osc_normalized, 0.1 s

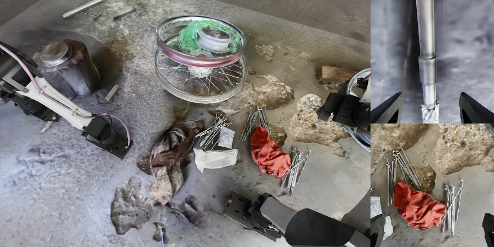R 284 -358 311, 46 0 -89, 0 -100 1, 90. L -32 629 15, 0 -3 -100, 4 -100 3, 53. Camera -87 -87 714, 39 19 -90, 45 -89 0

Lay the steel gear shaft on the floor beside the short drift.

[0.000, 0.000, 0.000, 0.000, 0.000, 0.000, -1.00, -0.001, 0.000, -0.018, 0.000, 0.000, 0.000, -0.20]
